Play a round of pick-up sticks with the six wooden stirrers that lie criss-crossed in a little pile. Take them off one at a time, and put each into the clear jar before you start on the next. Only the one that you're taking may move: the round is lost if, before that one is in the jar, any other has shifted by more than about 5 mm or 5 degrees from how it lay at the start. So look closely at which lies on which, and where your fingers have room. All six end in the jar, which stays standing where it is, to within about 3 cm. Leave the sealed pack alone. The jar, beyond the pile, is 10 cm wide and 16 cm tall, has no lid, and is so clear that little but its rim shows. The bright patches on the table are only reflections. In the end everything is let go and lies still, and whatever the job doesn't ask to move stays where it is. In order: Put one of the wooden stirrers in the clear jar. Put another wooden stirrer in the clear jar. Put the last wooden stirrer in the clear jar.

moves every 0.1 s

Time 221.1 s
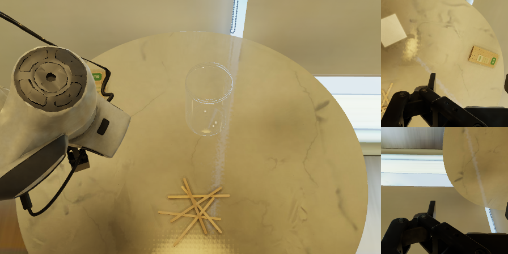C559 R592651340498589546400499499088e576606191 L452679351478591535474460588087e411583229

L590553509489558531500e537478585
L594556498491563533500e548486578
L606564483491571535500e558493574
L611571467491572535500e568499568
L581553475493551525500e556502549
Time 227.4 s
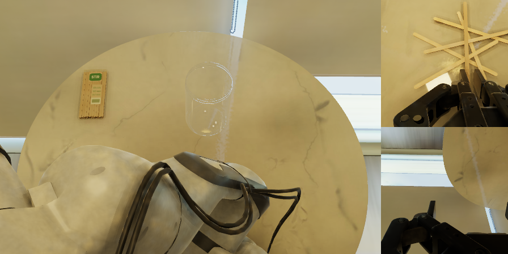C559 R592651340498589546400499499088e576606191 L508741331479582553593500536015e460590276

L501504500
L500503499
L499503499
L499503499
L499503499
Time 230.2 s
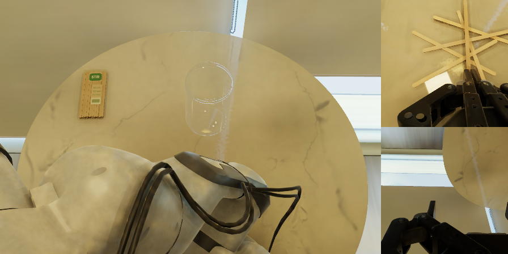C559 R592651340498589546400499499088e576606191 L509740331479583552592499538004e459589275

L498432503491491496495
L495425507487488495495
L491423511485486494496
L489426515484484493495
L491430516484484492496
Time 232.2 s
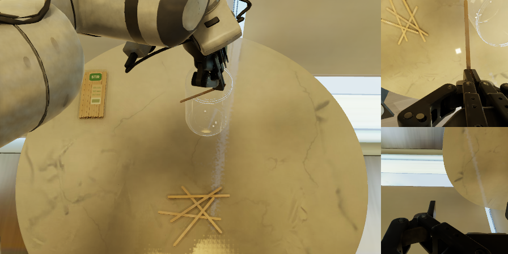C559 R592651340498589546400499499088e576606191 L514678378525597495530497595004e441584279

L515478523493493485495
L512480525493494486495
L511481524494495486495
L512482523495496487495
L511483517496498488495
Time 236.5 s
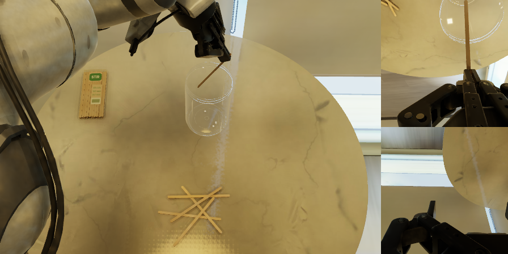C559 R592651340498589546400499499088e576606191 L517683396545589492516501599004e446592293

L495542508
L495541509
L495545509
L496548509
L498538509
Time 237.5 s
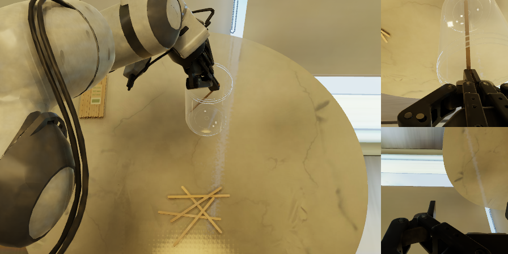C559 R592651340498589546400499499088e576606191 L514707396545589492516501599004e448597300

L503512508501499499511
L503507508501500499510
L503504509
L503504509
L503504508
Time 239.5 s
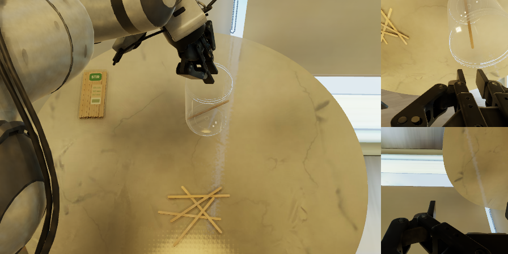C559 R592651340498589546400499499088e576606191 L510691390537592488536498593021e444591293

L479491447504525514500
L479495447505526513500
L479496447505526513500
L478497447506526512500
L477498447507526512500
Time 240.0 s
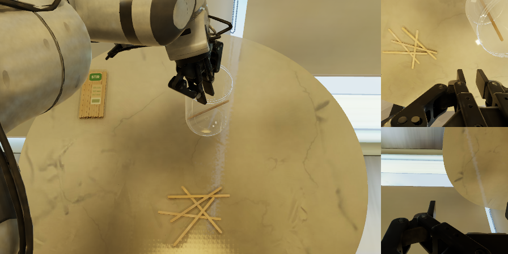C559 R592651340498589546400499499088e576606191 L507690377520597485563498578021e443587285

L477500447508526511500
L477502448509526511500
L478505451510526510500
L479507453511526509500
L480510455512526507500
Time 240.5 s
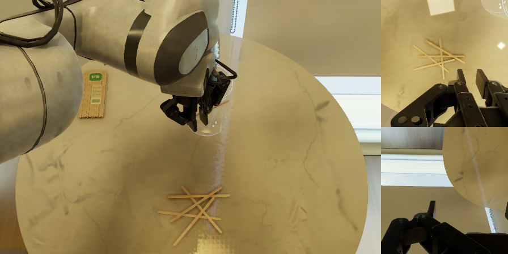C559 R592651340498589546400499499088e576606191 L504692363506599490584500554021e439582275

L480511455513526506500
L480512456513526506500
L479513456514526505500
L480514457514526504500
L481516458514527503500
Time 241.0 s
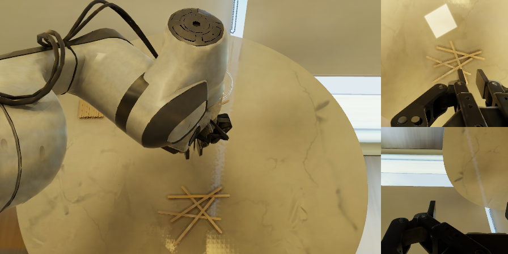C559 R592651340498589546400499499088e576606191 L501697351499600504597500525021e434579265

L482517459514527503500
L482518460514527502500
L484520461514527501500
L484521462513527500500
L485522463513527499500
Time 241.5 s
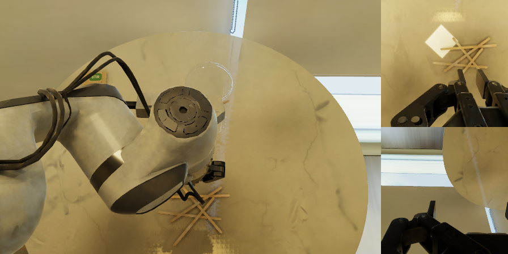C559 R592651340498589546400499499088e576606191 L499706340501598520600500494021e429578258

L486523465513527498500
L488525467513527497500
L488526468513527497500
L488528471512526496500
L489530473511525495500
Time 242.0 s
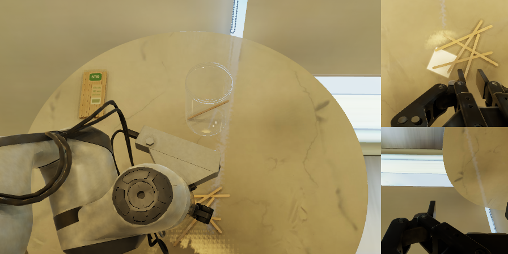C559 R592651340498589546400499499088e576606191 L497715332513593533592501460021e428578256

L492536474509524494500
L495542475508524493500e527510559
L497537479505520494500e522510557
L498542484504518494500e523512561
L495546490503515495500e523514563
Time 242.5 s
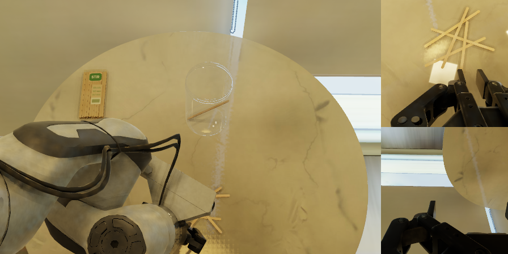C559 R592651340498589546400499499088e576606191 L497721325521590538584502446021e433579262

L492549496502513495500e523516563
L491549501502511495500e522516561
L493544505502509496500e519516554
L497539508501506496500e516515548
L502532506500503496500e511513540
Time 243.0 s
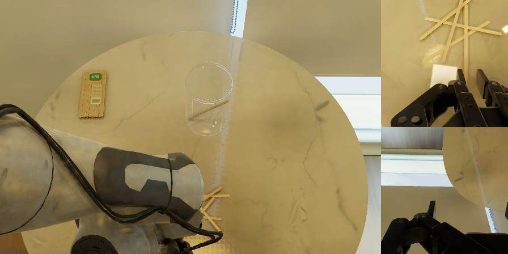C559 R592651340498589546400499499088e576606191 L494732324527589537578502438021e438582274

L504525503499501497500
L503518502
L500514502
L498512501
L498509500
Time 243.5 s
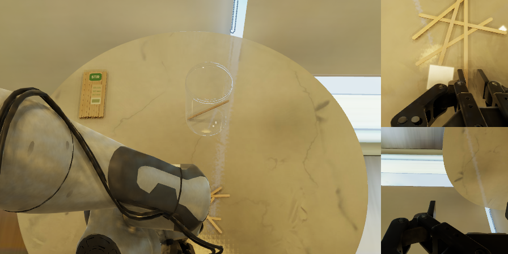C559 R592651340498589546400499499088e576606191 L495739325529589536578500438021e439585282

L497506499
L497503499
L497502500
L497501500
L497501500
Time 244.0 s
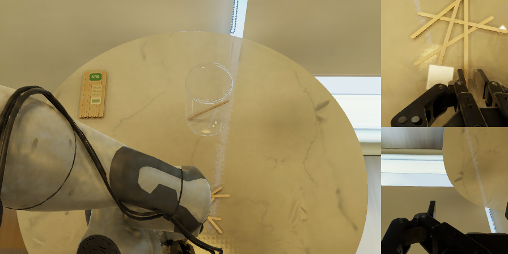C559 R592651340498589546400499499088e576606191 L495740325529589536578500438021e440585283

L497501499
L497501499
L497501498
L497501498
L498500498
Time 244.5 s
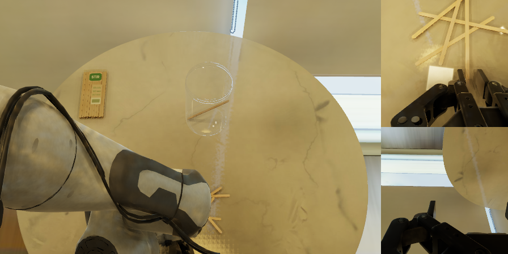C559 R592651340498589546400499499088e576606191 L495740325529588536578500438021e440585283

L498500498
hold
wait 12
L500501501
L501503500
L500503500
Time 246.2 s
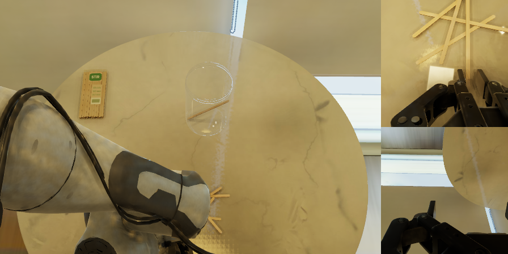C559 R592651340498589546400499499088e576606191 L495740325529588537578500438021e440585283

L500503499
L500503499
L500503499
L501503499
L501503499
L501504499
L501505499
L501506499
L502507499
L501507499
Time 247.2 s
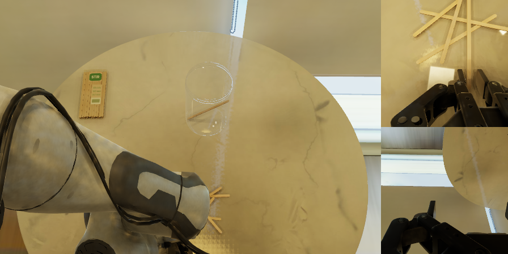C559 R592651340498589546400499499088e576606191 L495741325529588537578500438021e440585284

L501507498e495504512
L501506498e495504511
L500505499
L497504501
L497503502
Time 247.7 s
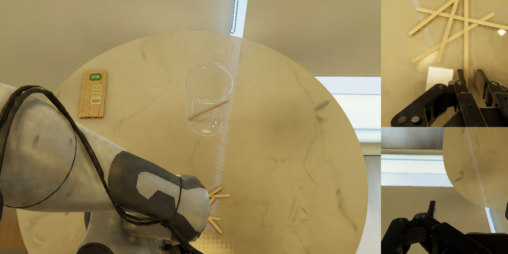C559 R592651340498589546400499499088e576606191 L495742324530588537578500438021e439586285

L498503502
L498503502
L499502501
hold
hold
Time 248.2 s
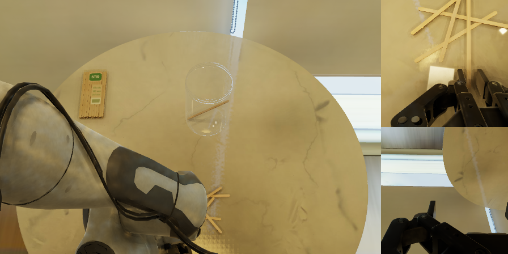C559 R592651340498589546400499499088e576606191 L495742324529588537578500438021e439586286

hold
L501502500499500500478
L501502500499500500478
L501500500499500500481
L500500500500500500492
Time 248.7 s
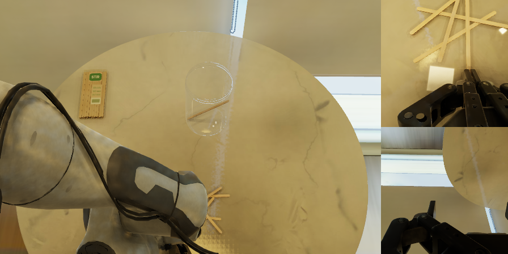C559 R592651340498589546400499499088e576606191 L495742324529588537578500438004e439586286

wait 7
L500492501
L500484501
L500470502499498500496
L500456503498497501496
L501445508496491503496
L501439513495485504496
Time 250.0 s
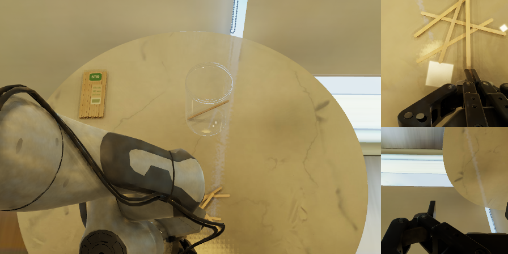C559 R592651340498589546400499499088e576606191 L496735325525590535581500442004e437584280

L502440514492480505496e482478412
L501441513490476506496e476480410
L500440516487472506496e472483414
L498435520485468506496e469485419
L495431526482464506496e468487427
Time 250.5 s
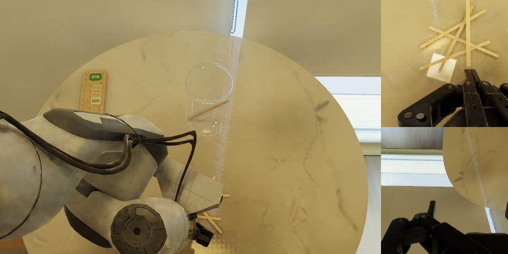C559 R592651340498589546400499499088e576606191 L500726330516592535589502455004e436580270

L493428526479461506496e468489437
L494427521474458503496e470491449
L498427515470458500496e474493462
L507429511468458497496e480496476
L517431508468460493496e488498491
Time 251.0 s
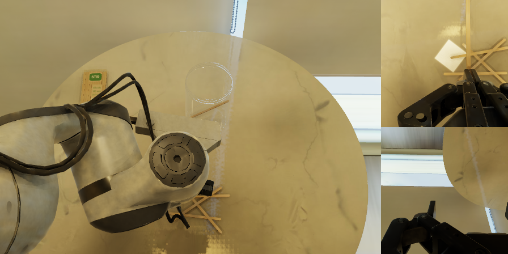C559 R592651340498589546400499499088e576606191 L494713342496597526599506491004e432578260

L525436510470463491496
L529442516476468491496
L527452525483472493496
L523463530486475495496
L521470533487474496496
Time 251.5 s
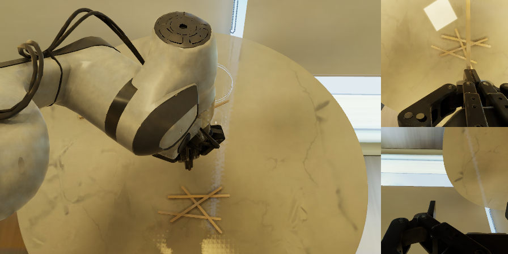C559 R592651340498589546400499499088e576606191 L500695347502600496596499528004e432579263

L520472536488473496496
L519472538489472496496
L518471540489472495496
L518471540489472495496
L517471541490472494496
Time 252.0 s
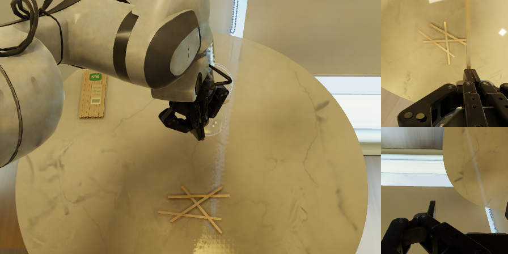C559 R592651340498589546400499499088e576606191 L505687357513598482583499556004e436581272

L517471541490472494496
L517472541491472493496
L517473541491472493496
L516474541491473492496
L516475542492473492496
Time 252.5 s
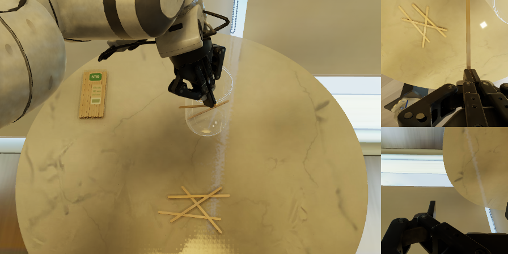C559 R592651340498589546400499499088e576606191 L510680370531592478561498579004e439584281

L516475542492473491496
L516477542493472491496
L516478542493472490496
L515480542495474491496
L515483542496476492496
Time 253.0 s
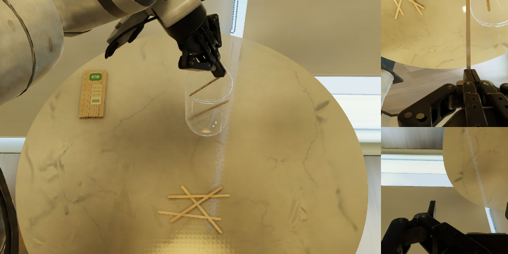C559 R592651340498589546400499499088e576606191 L514674382550585481535500594004e440586286

L513485537498479494496
L512488533499484496496
L510489529500488498496
L509490526500490499496
L508490524500492500496
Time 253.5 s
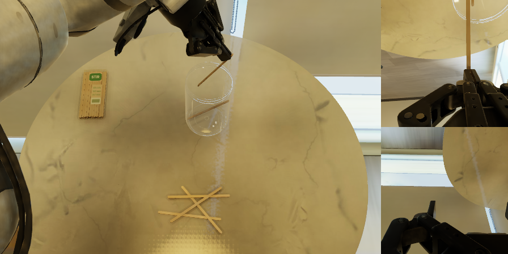C559 R592651340498589546400499499088e576606191 L517673390557581486523501597004e441588290

L508491522500492500496
L507491521501493500496
L507491520501493500496
L506490520501493500496
L505490517500494500496
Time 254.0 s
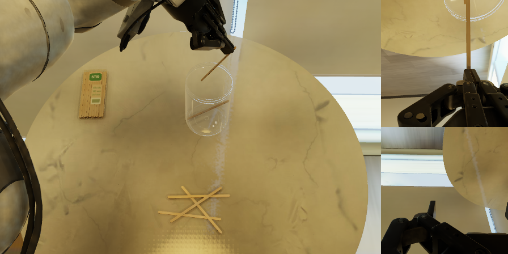C559 R592651340498589546400499499088e576606191 L519673394558580488520501598004e442590292

L504491514500494501496
L504491512500495501496
L503491510500495501496
L503491509501495501496
L503491508501495501496
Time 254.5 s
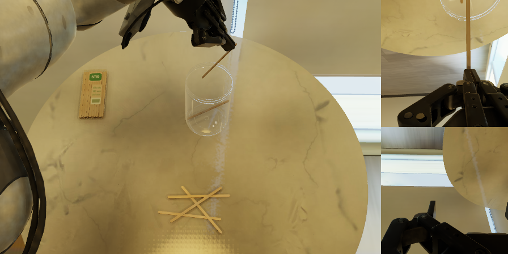C559 R592651340498589546400499499088e576606191 L519672396558580489518501598004e442590293

L503492507501496501496
L502495505
L501498502
hold
hold
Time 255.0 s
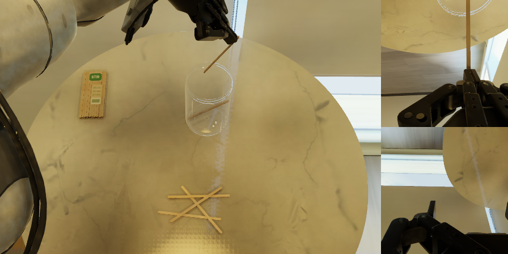C559 R592651340498589546400499499088e576606191 L520670398559580491515500599004e442590293

L499502499
L498502499
L498502499
L498502499
L498502499
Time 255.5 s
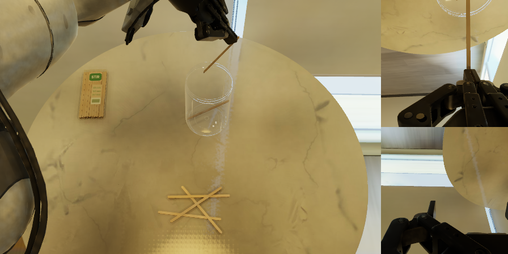C559 R592651340498589546400499499088e576606191 L520670398558581491515500599004e442591293

L499501499
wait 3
L499511499
L498522499
L496536500
L495545500
